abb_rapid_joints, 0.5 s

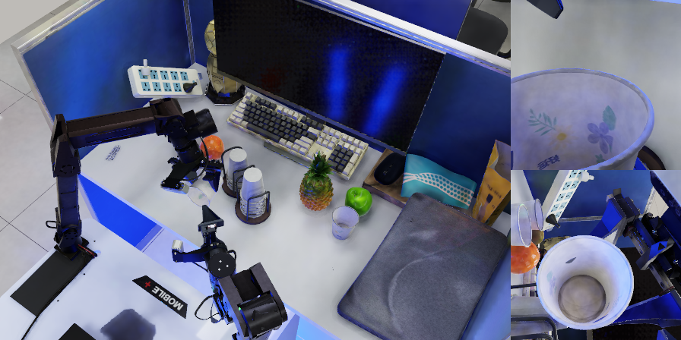R joints 59 80 6 79 8 -88, 200 -28 171, 64 77 6, 0 -8 100, 88. L joints -37 104 100 -73 19 138, 276 28 180, -4 -39 -92, -7 92 -39, 62. Camera -294 -497 1241, 51 33 -79, 55 -84 0
T_ROB_R: MoveAbsJ [59.2,79.8,6.0,79.1,8.5,-88.5], vmax, fine, tool0;
T_ROB_R: g_MoveTo 87.6;
T_ROB_L: MoveAbsJ [-36.9,103.7,99.7,-73.1,19.4,137.7], vmax, fine, tool0;
T_ROB_L: g_MoveTo 62.1;

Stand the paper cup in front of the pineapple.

T_ROB_R: g_MoveTo 87.5;
T_ROB_L: MoveAbsJ [-36.8,103.8,99.9,-73.5,19.8,145.0], vmax, fine, tool0;
T_ROB_L: g_MoveTo 58.6;
